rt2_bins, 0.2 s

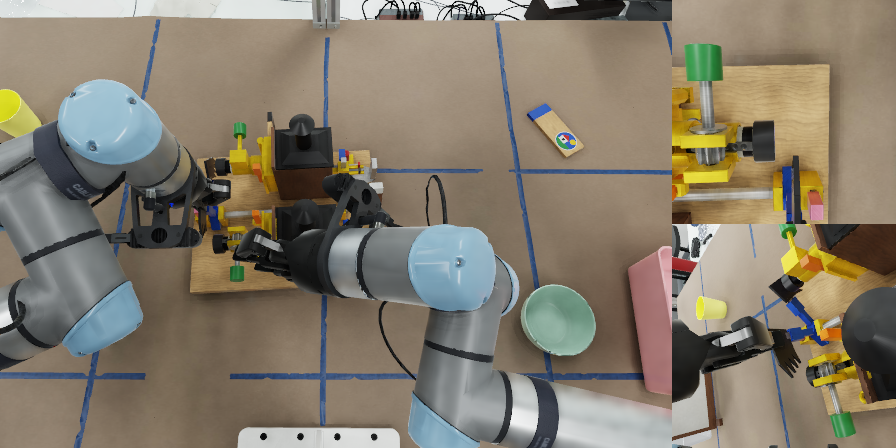R 348 92 226, 21 73 -64, -19 -62 -76, 37. L 461 195 149, 15 2 -99, -4 100 2, 4. Camera 187 -18 796, 35 -1 -94, 0 -100 1

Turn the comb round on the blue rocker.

0 128 128 128 128 128 128 147 128 128 128 128 128 128 255
